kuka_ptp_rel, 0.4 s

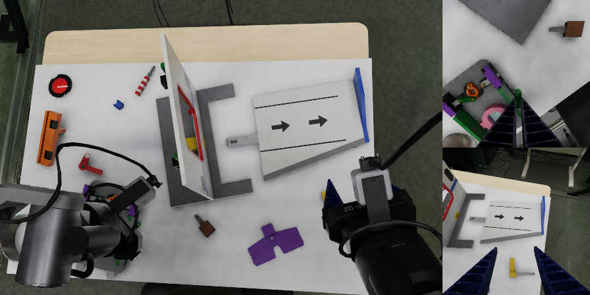R joints 49 -63 -1 -138 -14 20 -56, 243 -320 200, 72 19 -67, 26 -97 0, 57. L joints -43 38 -83 -122 32 83 37, 155 78 74, 6 -7 -100, -69 -73 1, 9. Camera 155 -203 856, 21 13 -97, 3 -99 -13

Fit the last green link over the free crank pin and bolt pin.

R: GRIP(57.5)
L: PTP_REL {A1 -5.07, A2 0.21, A3 -4.98, A4 -1.13, A5 0.57, A6 0.77, A7 17.50}
L: GRIP(0.0)
